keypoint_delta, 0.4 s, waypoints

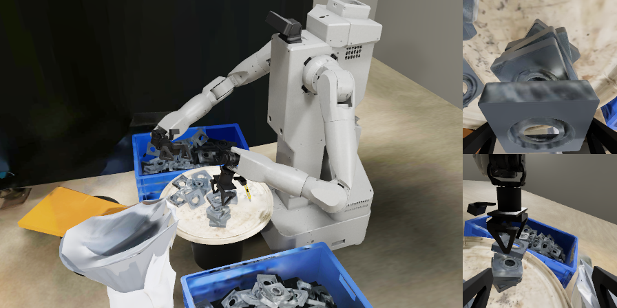R -227 1106 1586, 61 0 -79, -76 -29 -59, 89. L -51 1219 1439, -26 96 -8, 47 5 -88, 76. Camera 1352, 0 56 83, 100 0 0

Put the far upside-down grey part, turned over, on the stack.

R502503500503503503497501497 L493533511500497509520507471
